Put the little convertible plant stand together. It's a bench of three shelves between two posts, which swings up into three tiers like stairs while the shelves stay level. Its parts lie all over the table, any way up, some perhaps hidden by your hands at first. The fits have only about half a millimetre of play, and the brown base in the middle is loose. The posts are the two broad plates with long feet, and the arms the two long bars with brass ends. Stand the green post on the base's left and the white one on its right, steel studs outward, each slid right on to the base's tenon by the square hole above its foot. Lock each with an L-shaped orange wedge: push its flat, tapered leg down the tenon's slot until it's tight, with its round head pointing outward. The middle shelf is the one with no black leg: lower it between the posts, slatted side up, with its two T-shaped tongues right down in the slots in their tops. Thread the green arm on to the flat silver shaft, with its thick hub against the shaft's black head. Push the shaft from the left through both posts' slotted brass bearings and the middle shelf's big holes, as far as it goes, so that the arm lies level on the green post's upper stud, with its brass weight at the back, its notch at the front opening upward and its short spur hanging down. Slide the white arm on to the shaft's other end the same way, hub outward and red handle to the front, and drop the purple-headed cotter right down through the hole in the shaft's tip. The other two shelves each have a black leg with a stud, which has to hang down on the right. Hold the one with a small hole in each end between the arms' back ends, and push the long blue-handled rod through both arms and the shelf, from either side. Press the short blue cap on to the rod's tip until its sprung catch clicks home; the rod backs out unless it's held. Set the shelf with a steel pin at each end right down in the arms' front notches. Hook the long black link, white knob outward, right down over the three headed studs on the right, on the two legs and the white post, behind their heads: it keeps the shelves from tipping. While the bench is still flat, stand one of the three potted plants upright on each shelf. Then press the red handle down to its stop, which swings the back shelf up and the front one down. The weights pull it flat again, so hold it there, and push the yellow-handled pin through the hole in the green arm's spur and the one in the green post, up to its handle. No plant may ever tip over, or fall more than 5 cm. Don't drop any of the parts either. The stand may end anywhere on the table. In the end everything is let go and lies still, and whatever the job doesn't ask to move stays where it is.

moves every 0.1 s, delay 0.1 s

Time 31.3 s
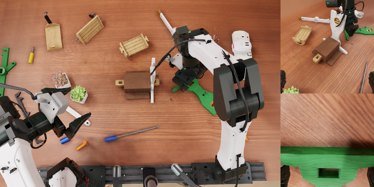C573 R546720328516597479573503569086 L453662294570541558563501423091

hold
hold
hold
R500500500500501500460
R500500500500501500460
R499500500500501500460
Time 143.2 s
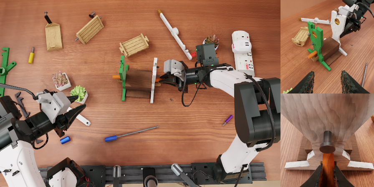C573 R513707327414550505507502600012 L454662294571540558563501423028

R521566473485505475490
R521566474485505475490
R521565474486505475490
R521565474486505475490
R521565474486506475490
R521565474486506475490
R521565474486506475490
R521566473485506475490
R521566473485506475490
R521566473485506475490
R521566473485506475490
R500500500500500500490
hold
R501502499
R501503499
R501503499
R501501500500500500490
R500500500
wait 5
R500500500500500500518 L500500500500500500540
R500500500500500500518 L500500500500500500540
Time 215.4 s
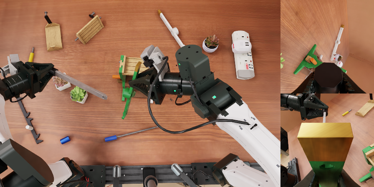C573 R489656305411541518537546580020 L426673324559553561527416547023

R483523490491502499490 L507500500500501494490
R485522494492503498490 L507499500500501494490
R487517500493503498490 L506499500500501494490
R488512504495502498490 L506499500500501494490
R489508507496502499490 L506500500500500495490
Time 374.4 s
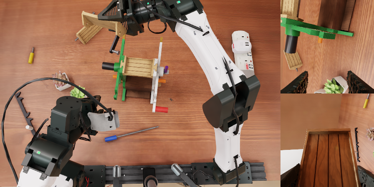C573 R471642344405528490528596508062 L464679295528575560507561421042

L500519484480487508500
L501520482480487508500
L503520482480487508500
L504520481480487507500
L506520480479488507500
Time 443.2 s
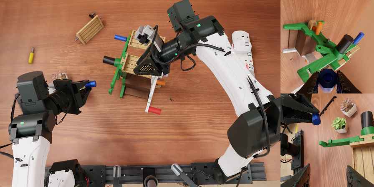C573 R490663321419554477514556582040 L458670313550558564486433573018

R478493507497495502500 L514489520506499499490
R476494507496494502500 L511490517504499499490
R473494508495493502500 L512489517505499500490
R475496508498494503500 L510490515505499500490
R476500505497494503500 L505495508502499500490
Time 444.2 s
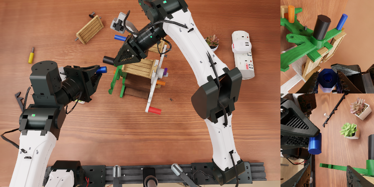C573 R476665326423549460507569572040 L465665320553551568488425565018

R494490498502498503500 L500499504
R497489498503498503500 L500499504
R498488498504499503500 L500499503
R499489499503499503500 L500499502
R500487497503499503500
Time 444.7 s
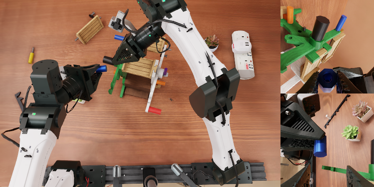C573 R476663326422549460505568573040 L465665321552551569487426566018

R500487498503499503500
R500487498504499503500
R499487499504499503500
R499487499504500503500
R499487499504500503500
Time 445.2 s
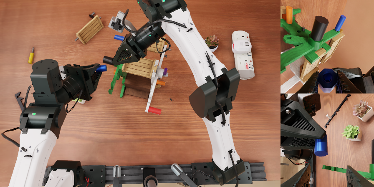C573 R476663326422548459505569573040 L465665321552551569487425565018

R500487499503500503500
R500488498503500502500
R500488498503500502500
R500489499503500502500
R500492499
R499496500
hold
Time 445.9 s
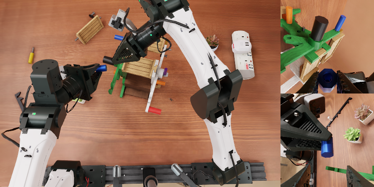C573 R476660325421548461503567575040 L465665321552551569487425565018

hold
hold
R497502499
R495503498
R494505495498499500500
R493507491497499499500
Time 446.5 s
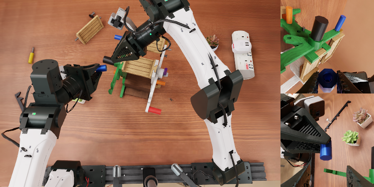C573 R475659326420547462502564576040 L465665321552551569487425565018

R491509490496499499500
R492509490496499499500
R494508491495500499500
R495508491496500498500
R494508491495500498500
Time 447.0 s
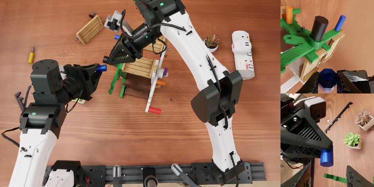C573 R472661325420546462501564576040 L465665321552551569487425565018

R493509490496500498500
R493510490496500498500
R493510490495500497500
R493510491496500497500
R493511491496500497500
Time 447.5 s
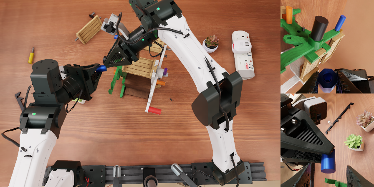C573 R469662324420546462501565576040 L465665321552551569487425565018

R494512491496500497500
R494512491496500497500
R494511491496500497500
R496510492496500497500
R498509493497500497500
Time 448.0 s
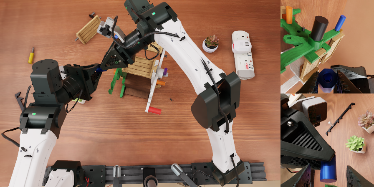C573 R467663322420545461501565576040 L465665321552551569487425565018

R500508494497500497500
R500507495497500497500
R500507495498499497500
R500507495498499497500
R500507496498500498500
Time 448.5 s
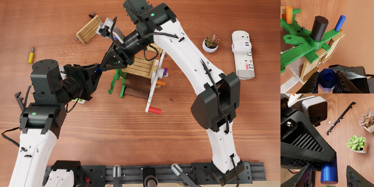C573 R466664321420546461501566575040 L465665321552551569487425565018

R500507498
R501505499
hold
hold
hold
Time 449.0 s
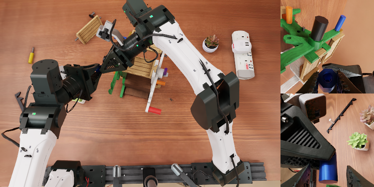C573 R467665321421546460502567574040 L465665321552551569487425565018

R500500500501500500461
R500500500500500500461
R500500500500500500483
R500500500500500500483
R500500500500500500483
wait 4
L500500500500501499515
L500500500500501499515
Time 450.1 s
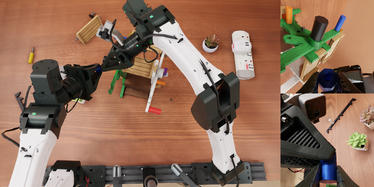C573 R467665321421546460502567574019 L465665321552551569487425565020

L500500500500500499512
hold
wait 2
L498500499
L496500498
L492495491
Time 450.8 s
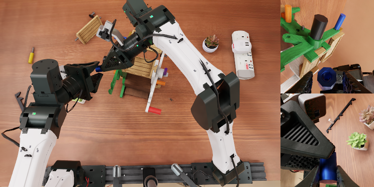C573 R467665321421547460502567574019 L465665321553550568487425565032

L488491486
L488486485
L490483488504501501500
L492486490504502501500
L494489492503502501500
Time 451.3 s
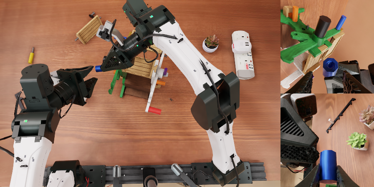C573 R467665321421547460502567574019 L461662316552551568485427566032

L495491492502501501500
L495491493
L494491493
L495492495503501502500
L498494497502501502500
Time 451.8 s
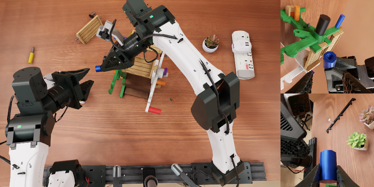C573 R467665321421547460502567574019 L459660313552551568485426566032

L501496500
L501497500
hold
hold
hold
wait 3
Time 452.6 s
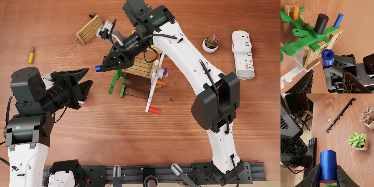C573 R467665321421547460502567574019 L459659313552550569486426565032

hold
hold
hold
L500500500500500500509
L500500500500500500509
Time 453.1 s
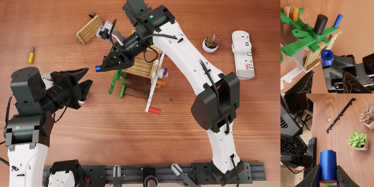C573 R467665321421547460502567574019 L459659313552551569486426565036

L500500500500500500505
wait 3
R500507505499500499490
R500514510498501498490 L501501499500500499500
R508512516498502499490 L496497495500501499500
R515510522499503499490 L491493491
R525505525502504501490 L490487498501506499500
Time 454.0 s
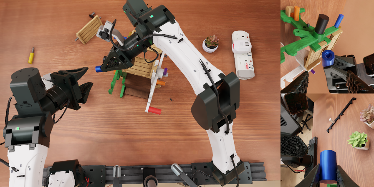C573 R468665320421546460503568573019 L458659311551553568486427567041

R535501528504505503490 L491482506503510498500
R539498525505505503490 L493481511504514498500
R542500521505504503490 L501492521503517497500
R542500518507504504490 L507496531504519496500
R540501517507504504490 L510499533504518496500
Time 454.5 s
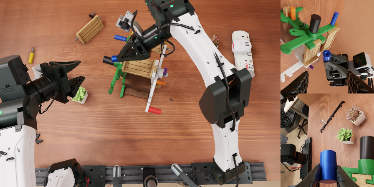C573 R482665330417545468507566575019 L455655318560552560495427568041

R542502516507504503490 L511500534504518496500
R543503515506504503490 L512502535504518496500
R541504513506504503490 L512504534503517496500
R542504514507504503490 L513511532503517495500
R543503513507504503490 L513514532504517494500
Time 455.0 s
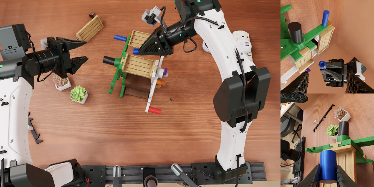C573 R498667336414544476511562578019 L457657334572550548506426567041

R542503513507504503490 L513516530504517493500
R540509513505504503490 L513521526504516492500
R539516513504504502490 L513523522505516491500
R539521514502504502490 L514525520505516491500
R530520511501503502490 L511518514505512492500
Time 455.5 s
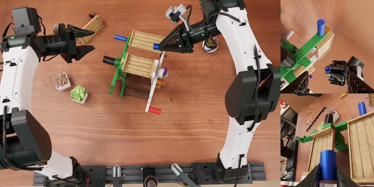C573 R514668341411543485515558580019 L461666347583544535514423563041

R530525511501503502490 L512521512505512491500
R533532510500503502490 L514525513505513490500
R536535510500504502490 L515533516505514489500
R534543509500505502490 L520537514504513489500
R527547507500504502490 L523532512505511489500
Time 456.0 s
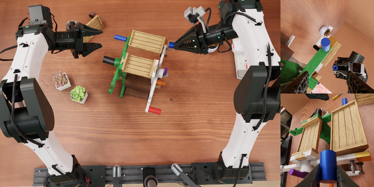C573 R527676344409541493519554582019 L466681354591536523518419556041

R520547505500503502490 L524525511506510490500
R514535503498502502490 L517514506503507491500
R504523501499501501490 L514513500499504493500
R497514501502501500490 L513512498498502494500
R497511500 L512512495495502494500
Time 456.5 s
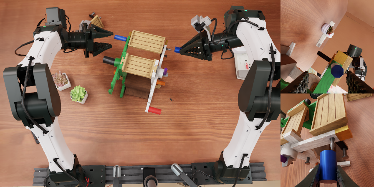C573 R529684345409541497520550584019 L472685358593530520518413547041

R499504498 L507509491492501494500
R499498499 L501505492493500495500
L499502493495500495500
L498500493496500495500
L498497494497500495500
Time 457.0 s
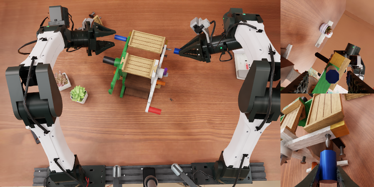C573 R529685345409541497521551583019 L474685358594530519518414547041

L497494495498500496500
L497492495499500496500
L497490496500500496500
L498490496500500496500
L498490496500500496500
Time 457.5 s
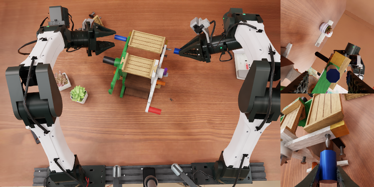C573 R529685345409541497521552583019 L474685358594530518518414548041

L498490496500500496500
L498490496500500496500
L498490496500500496500
L498491496500500496500
L498495497
L498500497
L498504498
